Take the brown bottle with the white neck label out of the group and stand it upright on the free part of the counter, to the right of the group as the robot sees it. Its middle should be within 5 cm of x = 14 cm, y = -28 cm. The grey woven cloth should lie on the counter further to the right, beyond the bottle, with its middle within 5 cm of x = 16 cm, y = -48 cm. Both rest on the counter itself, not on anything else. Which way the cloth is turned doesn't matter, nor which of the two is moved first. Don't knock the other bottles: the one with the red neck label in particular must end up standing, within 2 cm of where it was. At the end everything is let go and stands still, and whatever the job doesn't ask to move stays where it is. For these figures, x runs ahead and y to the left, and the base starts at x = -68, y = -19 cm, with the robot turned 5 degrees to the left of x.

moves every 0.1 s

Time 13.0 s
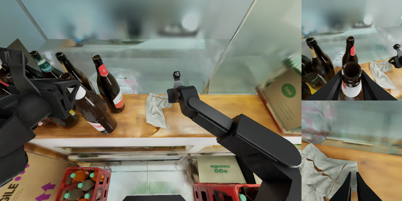C555 R530628346491582557599500516009e588588267 L448559305519533592598498480032e382577225

R518504498499501500492 L522511510498503502490
R521504497499501500492 L526511512498503502490
R529504498 L536512515498504502490
R521504498 L527514511497503503490
R519505498500502500492 L523514511497502503490
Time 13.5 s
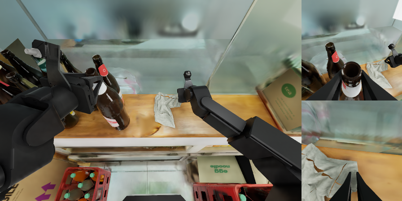C555 R543628346493582557599500512009e597588263 L463558309527532591596498472032e390575236

R521506497 L525514513497502502490
R528506497499501500492 L536513515498504503490
R521507498 L526514511497503503490
R520506498 L522515512497502503490
R521506497499500500492 L526514514497503502490
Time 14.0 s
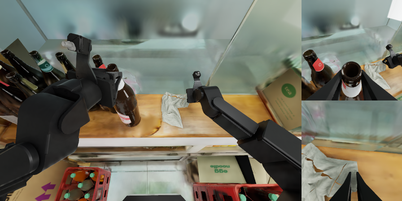C555 R554628346494582557599500511009e604588260 L476557313533532589594498466032e398573244

R531507497499503500492 L535515515497504503490
R521507498 L526517511497503503490
R518507498 L523518512497502503490
R521507498499500500492 L526517515497502503490
R532507498499503500492 L535519517497504503490
